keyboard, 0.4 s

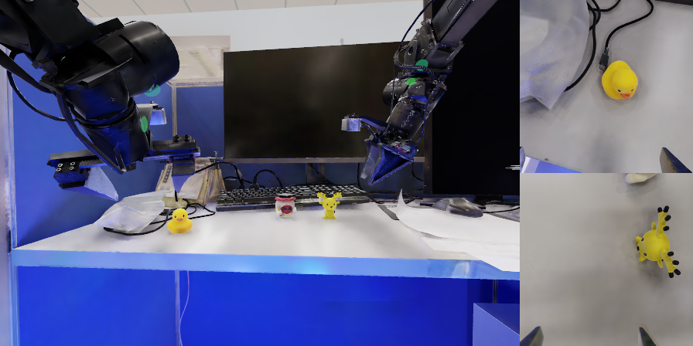R 220 25 489, -45 87 22, 17 -16 97, 57. L -170 38 364, -8 65 76, 98 -9 19, 88. Camera 129, 0 4 100, 100 0 0

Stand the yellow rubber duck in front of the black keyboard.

R> d7 r2 s15 i1 e3 j2 L> d15 f9 w30 k3 q5 j2
